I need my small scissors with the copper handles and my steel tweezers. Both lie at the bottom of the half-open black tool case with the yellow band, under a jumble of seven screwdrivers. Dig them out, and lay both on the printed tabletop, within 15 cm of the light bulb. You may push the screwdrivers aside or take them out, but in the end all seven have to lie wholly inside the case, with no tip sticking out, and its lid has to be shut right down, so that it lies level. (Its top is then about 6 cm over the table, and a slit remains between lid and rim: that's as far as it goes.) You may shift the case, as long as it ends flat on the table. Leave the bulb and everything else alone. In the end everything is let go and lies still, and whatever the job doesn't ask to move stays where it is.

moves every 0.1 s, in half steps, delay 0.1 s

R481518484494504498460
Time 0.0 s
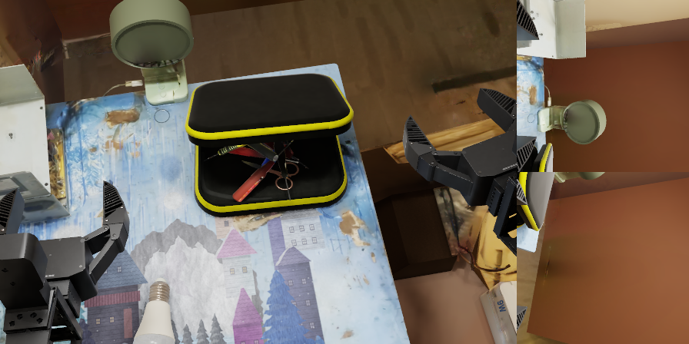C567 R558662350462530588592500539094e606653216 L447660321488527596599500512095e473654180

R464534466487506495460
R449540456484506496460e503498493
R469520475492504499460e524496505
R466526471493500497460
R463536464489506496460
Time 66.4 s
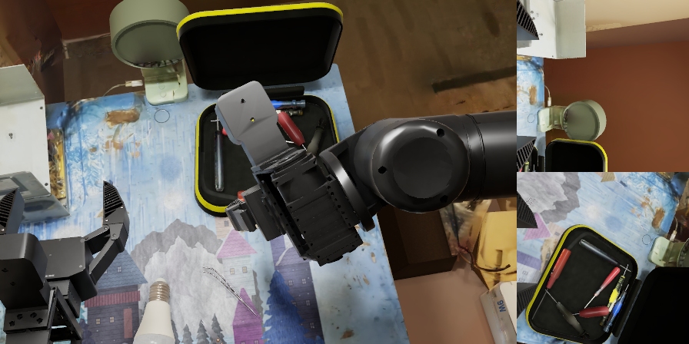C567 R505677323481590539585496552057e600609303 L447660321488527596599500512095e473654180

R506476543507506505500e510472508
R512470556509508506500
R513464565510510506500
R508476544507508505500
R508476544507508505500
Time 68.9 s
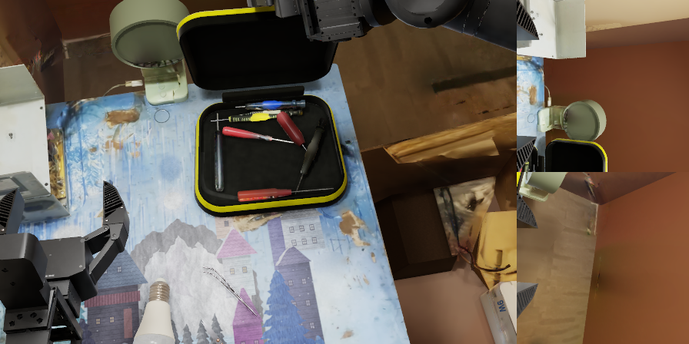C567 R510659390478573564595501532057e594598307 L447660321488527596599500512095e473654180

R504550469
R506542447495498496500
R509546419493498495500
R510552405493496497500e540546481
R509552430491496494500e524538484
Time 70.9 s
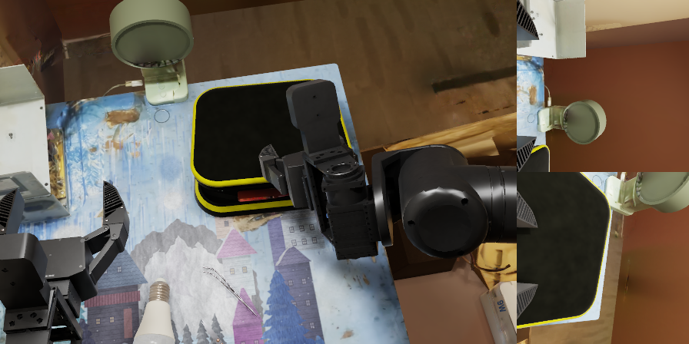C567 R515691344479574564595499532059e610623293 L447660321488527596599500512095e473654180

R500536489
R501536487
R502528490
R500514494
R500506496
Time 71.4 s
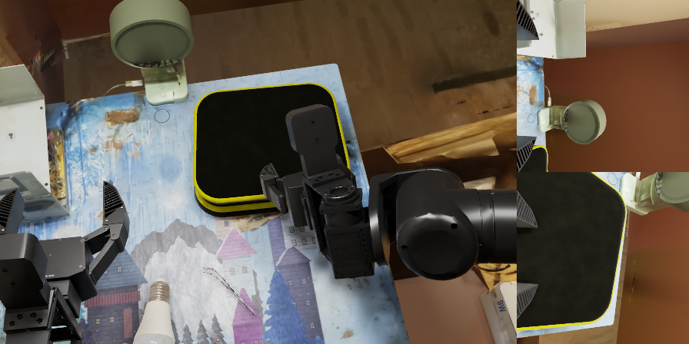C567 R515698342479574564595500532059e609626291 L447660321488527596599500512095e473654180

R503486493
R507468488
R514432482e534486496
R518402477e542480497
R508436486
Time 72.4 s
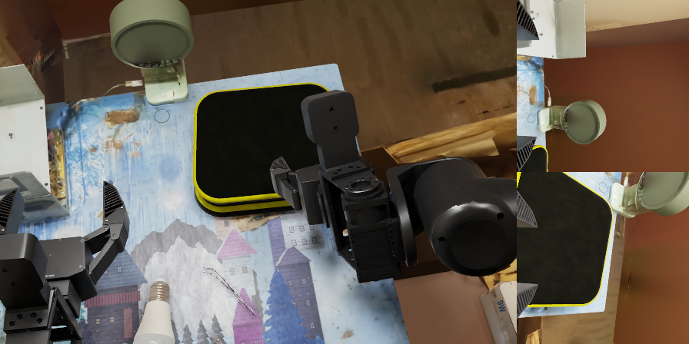C567 R519683338479574564595500532059e615623291 L447660321488527596599500512095e473654180

hold
hold
hold
hold
hold
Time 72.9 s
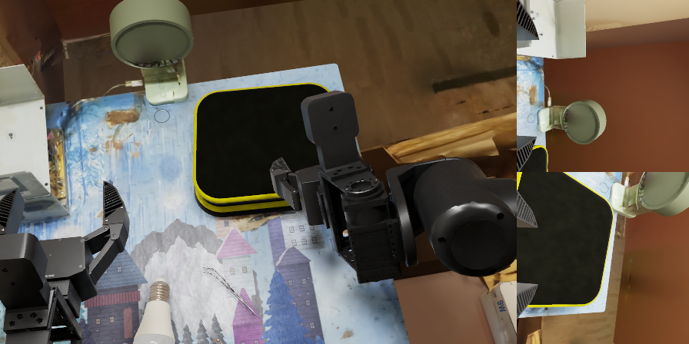C567 R519683337479574564595500532059e615623291 L447660321488527596599500512095e473654180

hold
hold
hold
hold
hold
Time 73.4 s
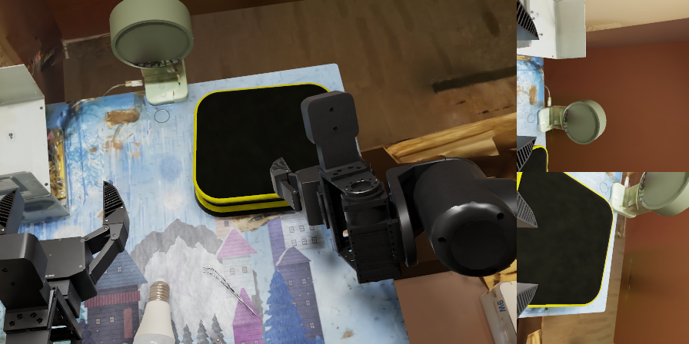C567 R519683337479574564595500532059e615623291 L447660321488527596599500512095e473654180

done
